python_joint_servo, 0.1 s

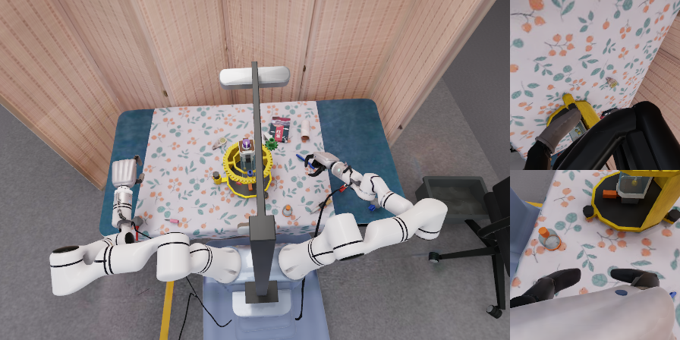R joints 10 -67 54 -105 14 8 -91, 392 -234 148, -13 68 -72, 99 15 -4, 35, tips -9 96 123, -22 124 149, -26 82 95, -39 82 75, -57 86 66. L joints 4 -54 -33 -108 79 62 19, 382 439 259, 50 -44 -75, 86 10 50, 31, tips 16 93 117, 38 126 140, 39 81 90, 54 82 79, 65 87 60. Camera -183 14 1245, 48 -2 -88, -6 -100 -2
right.servo_j([0.175, -1.177, 0.945, -1.828, 0.252, 0.142, -1.593])
right.gripper.move(0.035)
right.move_thumb(-0.009, 0.096, 0.123)
right.move_index(-0.022, 0.124, 0.149)
right.move_middle(-0.026, 0.082, 0.095)
right.move_ring(-0.039, 0.082, 0.075)
right.move_little(-0.057, 0.086, 0.066)
left.servo_j([0.063, -0.942, -0.578, -1.890, 1.385, 1.088, 0.327])
left.gripper.move(0.031)
left.move_thumb(0.016, 0.093, 0.117)
left.move_index(0.038, 0.126, 0.140)
left.move_middle(0.039, 0.081, 0.090)
left.move_ring(0.054, 0.082, 0.079)
left.move_little(0.065, 0.087, 0.060)

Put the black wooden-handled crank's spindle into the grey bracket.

right.servo_j([0.107, -1.166, 0.919, -1.772, 0.225, -0.004, -1.621])
right.gripper.move(0.042)
right.move_thumb(-0.008, 0.096, 0.122)
left.gripper.move(0.036)
left.move_thumb(0.016, 0.093, 0.116)
